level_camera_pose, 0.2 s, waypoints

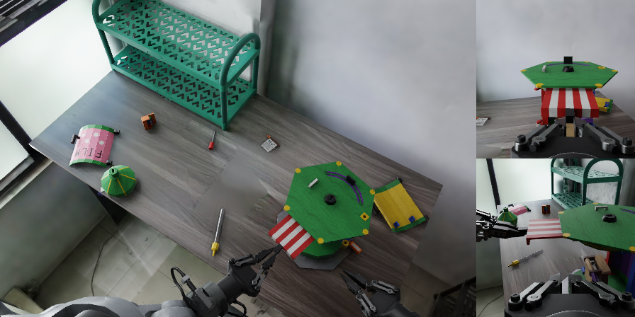R 236 866 221, -57 42 71, 78 1 62, 12. L 85 868 275, 73 25 64, 66 0 -75, 12. Camera 1073, 0 86 52, 100 0 0
R559716305443542571578501562012 L521717319573525564566500425012

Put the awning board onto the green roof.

L523717320572525564566500425000
